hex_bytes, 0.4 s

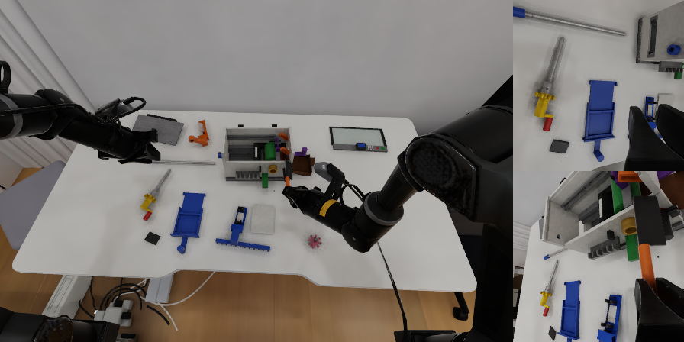R 85 569 305, -53 54 65, 71 70 -1, 10. L -246 478 352, 37 89 26, 92 -39 4, 18. Camera 684, 0 84 54, 100 0 0

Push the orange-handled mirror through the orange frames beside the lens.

81180D7FF80180C7F6FFF800800800800800800D40
